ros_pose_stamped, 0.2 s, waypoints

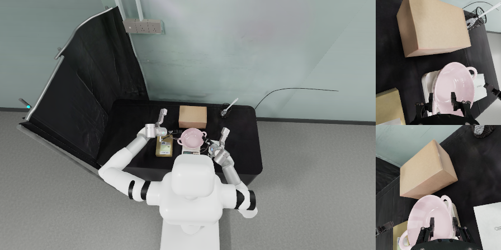R 436 -81 146, 71 34 -62, -14 -79 -59, 36. L 467 119 152, 40 -60 -70, -15 -79 59, 35. Camera -150 8 1377, 49 3 -87, 9 -100 1
right_pose: {position: {x: 0.4365, y: -0.0806, z: 0.1462}, orientation: {x: -0.880, y: 0.182, z: -0.350, w: 0.263}}
right_gripper: {position: 0.0359}
left_pose: {position: {x: 0.4669, y: 0.1189, z: 0.1520}, orientation: {x: 0.921, y: -0.004, z: 0.218, w: 0.323}}
left_gripper: {position: 0.0352}

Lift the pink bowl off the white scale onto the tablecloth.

right_pose: {position: {x: 0.4576, y: -0.0985, z: 0.1552}, orientation: {x: -0.877, y: 0.134, z: -0.340, w: 0.311}}
right_gripper: {position: 0.0414}
left_pose: {position: {x: 0.4477, y: 0.1264, z: 0.1605}, orientation: {x: 0.912, y: 0.066, z: 0.228, w: 0.335}}
left_gripper: {position: 0.0417}
